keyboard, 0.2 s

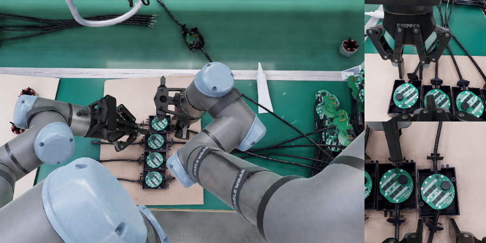R -42 946 333, -31 95 1, 2 -1 100, 36. L -126 898 295, 77 64 5, 7 0 -100, 0. Camera 973, -2 94 34, 100 2 0

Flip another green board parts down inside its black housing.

R> r1 x36 L> x1
